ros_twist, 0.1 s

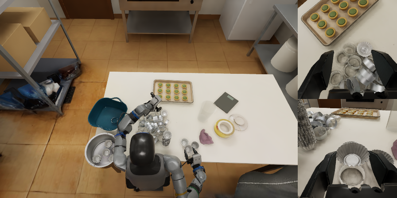R 108 -281 59, 96 21 -17, 22 -98 1, 51. L 396 -86 169, 58 -50 -65, -74 -66 -15, 60. Camera -193 -20 1123, 56 -1 -83, -3 -100 -1

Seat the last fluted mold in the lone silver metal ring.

right_twist: {linear: {x: 0.000, y: 0.000, z: 0.000}, angular: {x: 0.00, y: 0.00, z: 0.00}}
right_gripper: {position: 0.040}
left_twist: {linear: {x: 0.000, y: 0.000, z: 0.000}, angular: {x: 0.00, y: 0.00, z: 0.00}}
left_gripper: {position: 0.060}
